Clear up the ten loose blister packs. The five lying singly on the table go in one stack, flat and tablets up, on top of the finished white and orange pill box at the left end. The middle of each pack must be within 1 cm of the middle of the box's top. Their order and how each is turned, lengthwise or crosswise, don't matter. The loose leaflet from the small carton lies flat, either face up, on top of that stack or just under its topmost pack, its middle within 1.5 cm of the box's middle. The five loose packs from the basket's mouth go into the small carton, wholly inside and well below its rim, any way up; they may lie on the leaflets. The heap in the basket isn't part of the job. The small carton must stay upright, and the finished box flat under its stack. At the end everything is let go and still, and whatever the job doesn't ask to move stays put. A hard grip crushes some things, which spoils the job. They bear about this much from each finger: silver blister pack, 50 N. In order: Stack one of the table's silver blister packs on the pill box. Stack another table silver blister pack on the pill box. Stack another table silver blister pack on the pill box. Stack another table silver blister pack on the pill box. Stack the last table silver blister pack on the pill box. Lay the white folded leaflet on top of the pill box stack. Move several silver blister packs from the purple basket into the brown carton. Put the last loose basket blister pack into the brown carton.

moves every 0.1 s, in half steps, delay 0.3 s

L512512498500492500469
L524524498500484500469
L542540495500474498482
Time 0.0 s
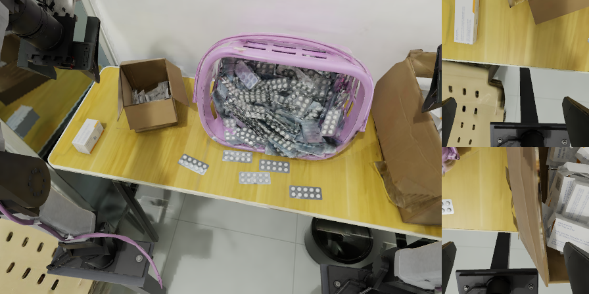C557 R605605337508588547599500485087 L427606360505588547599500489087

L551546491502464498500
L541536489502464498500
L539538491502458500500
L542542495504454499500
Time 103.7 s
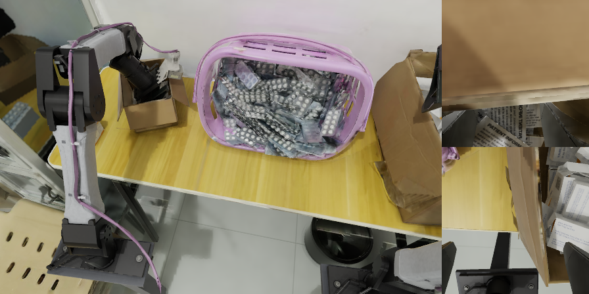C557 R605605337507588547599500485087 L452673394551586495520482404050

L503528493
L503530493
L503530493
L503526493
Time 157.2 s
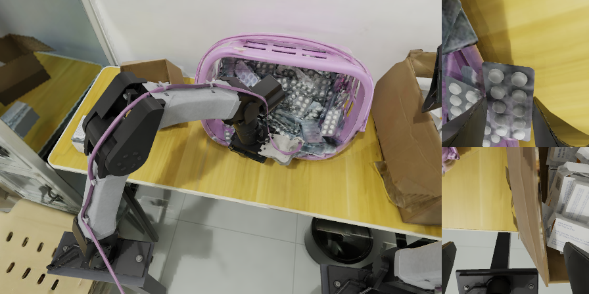C557 R605605337507588547599500485087 L516669352530595500449516416036

L440440482501452496490
L442458493500446498490
L443468501500442500490
L442470504500440500490
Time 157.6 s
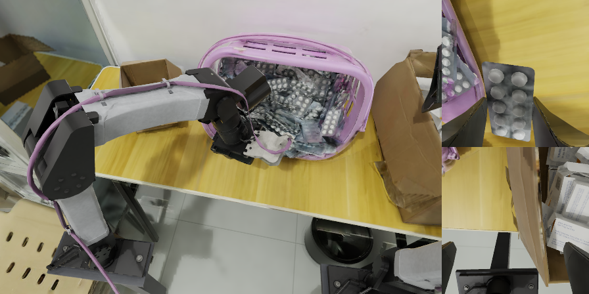C557 R605605337507588547599500485087 L506653344533594504460518410036

L439468512500438498490
L439466514502436498490
L442468518502436498490
L442470518502438498490
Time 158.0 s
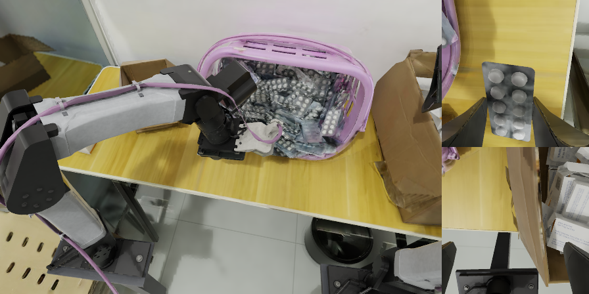C557 R605605337507588547599500485087 L497648341531594511485516402036

L441472524502438498490
L441472526502438498490
L442474530502438498490
L445474533502438498490
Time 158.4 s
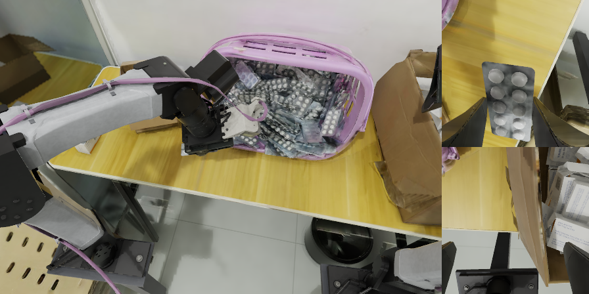C557 R605605337507588547599500485087 L487643342527594519515515402036

L446472541504438497490
L449468547506440497490
L453462557508440497490
L454460562509440494490
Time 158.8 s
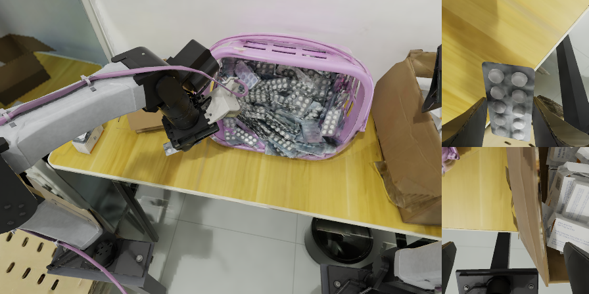C557 R605605337507588547599500485087 L478642344521595522540512409036

L455466570508440497490
L453474573506442497490
L453482583504442499490
L452486587502442500490
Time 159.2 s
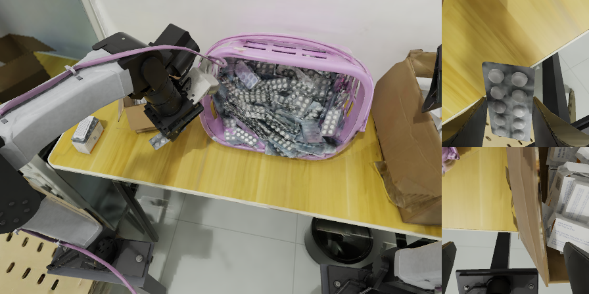C557 R605605337507588547599500485087 L468638350515595528569510428036

L453488593502444502490
L455490597504446501490
L468492576504460501490
L466494577504460501490
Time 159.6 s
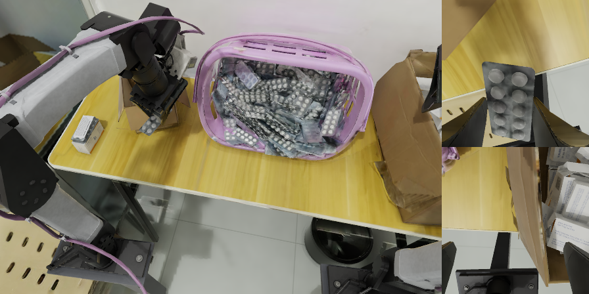C557 R605605337507588547599500485087 L461636360507596529587508451036

L463492583504456501490
L466494579505462503490
L462498579503460504490
L459496584503456504490
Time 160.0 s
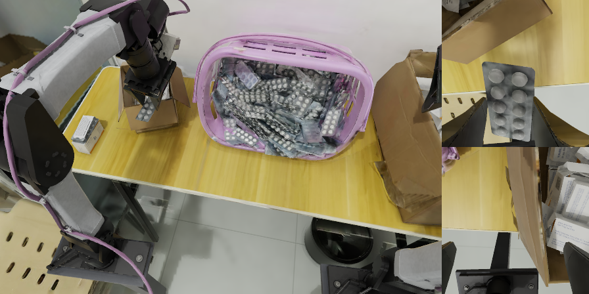C557 R605605337507588547599500485087 L456636371502596529595507471036

L462496577507462503490
L459502580505460503490
L457502582503456504490
L462502579505462503490
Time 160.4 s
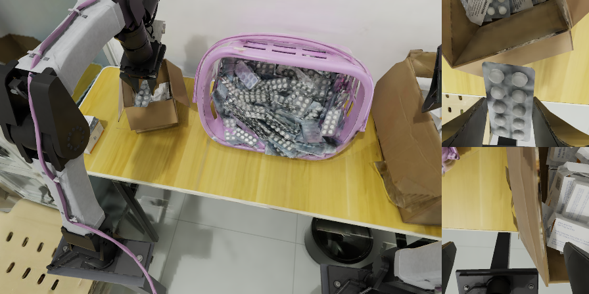C557 R605605337507588547599500485087 L451635379497596527599506488036

L466528575501464504490
L469544572497466505490
L473548567497468505490
L477568555495474507490
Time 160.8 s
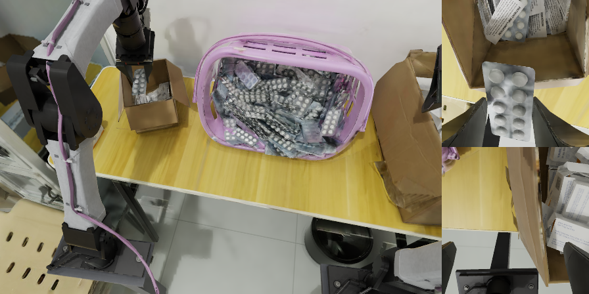C557 R605605337507588547599500485087 L447636389493597525600506507036

L485576545495482507490
L491578542497486507490
L490588536497490509490
L488596526497494509490
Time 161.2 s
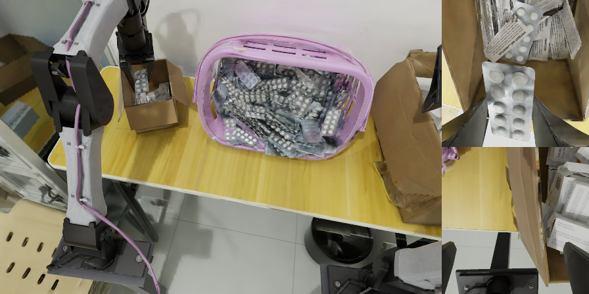C557 R605605337507588547599500485087 L445645396490598518598507520036

L487576516497496509490
L485568509497498509490
L486560512503498508490
L485558509503500508490
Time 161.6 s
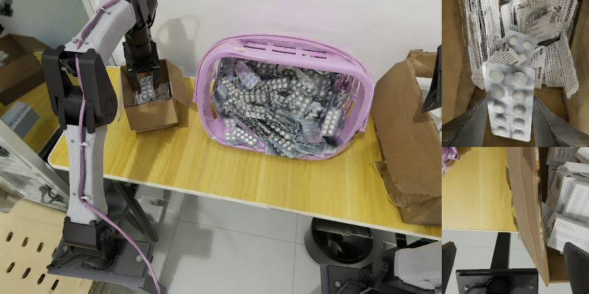C557 R605605337507588547599500485087 L445655400489598517597507523036

L487534508503500508490
L486518512507500507490
L487512516510500509490
L488512512510500509490
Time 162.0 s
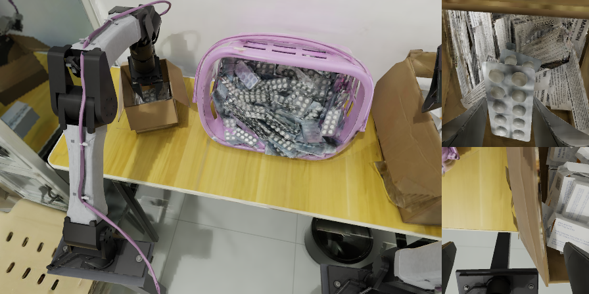C557 R605605337507588547599500485087 L445666399489598515597508523036

L488504514510500509490
L488500514509502507490
L489498518511502506490
L489500518511502506490
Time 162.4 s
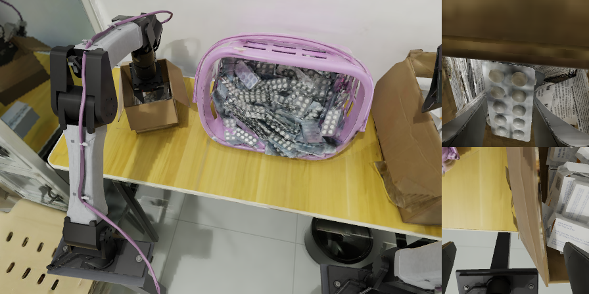C557 R605605337507588547599500485087 L445672398488598515597509523036

L488496516509502507490
L488492516509502507490
L490492516509502507490
L490492516507502507490
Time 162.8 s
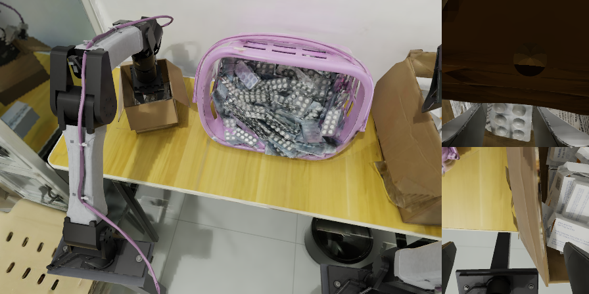C557 R605605337507588547599500485087 L445673398488598516597508523036

L488492516507502507490
L488492516507502507490
L488492516507502507490
L488492516507502507490
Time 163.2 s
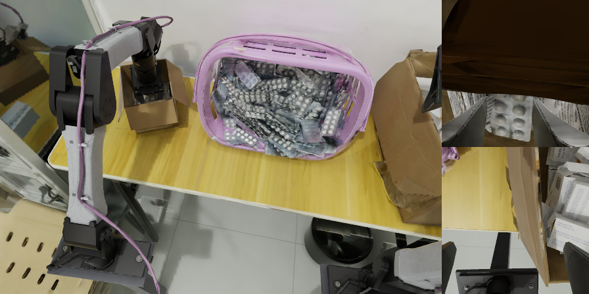C557 R605605337507588547599500485087 L445673399488598517597508523036

L488492516507502507490
L490492514507502507490
L492494512505502505490
L495494507
L497494505
L497496505
L497494505
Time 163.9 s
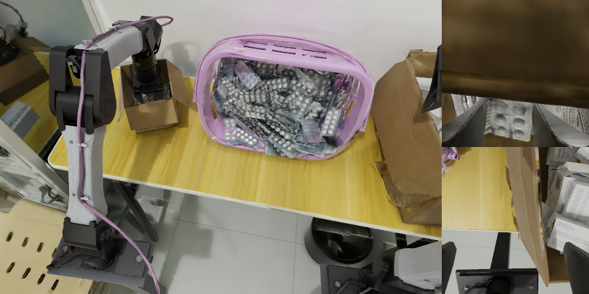C557 R605605337507588547599500485087 L444673400486597519597510523036

L499494504
L499494504
L499494504
L499494504
L499494504
L499496504
L499496504
L499496504
L499496504
L501496504
L501496504
L501496504502500500514
L501496504502500500514
L503496504502500500513
L505498503
